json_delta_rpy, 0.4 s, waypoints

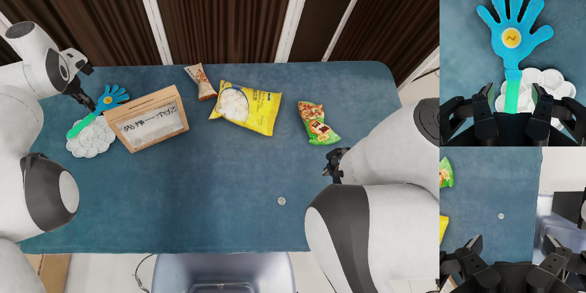R 339 -240 330, 3 -1 -100, -100 -4 -3, 85. L 725 453 89, 0 0 -100, -60 -80 0, 52. Camera 210 -23 892, 39 2 -92, -1 -100 -2

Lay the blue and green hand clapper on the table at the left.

{"left": {"position": {"x": 2.0, "y": -2.5, "z": -53.9}, "rotation": {"roll": 0.0, "pitch": 0.0, "yaw": 1.0}}}
